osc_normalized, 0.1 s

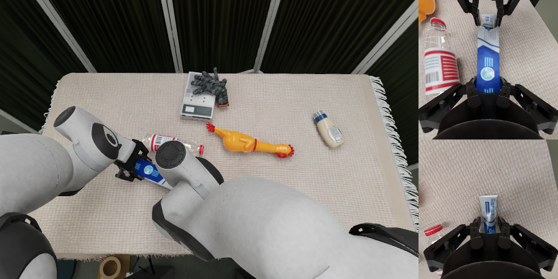R 394 61 36, -2 -5 -100, -92 39 0, 45. L 450 222 35, -15 -39 -91, -94 35 0, 52. Camera 239 -12 849, 38 1 -93, 4 -100 0

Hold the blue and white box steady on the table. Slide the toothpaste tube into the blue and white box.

[-0.021, -0.056, 0.002, 0.011, -0.001, 0.006, -0.73, 0.000, 0.000, 0.000, 0.000, 0.000, 0.000, 0.70]
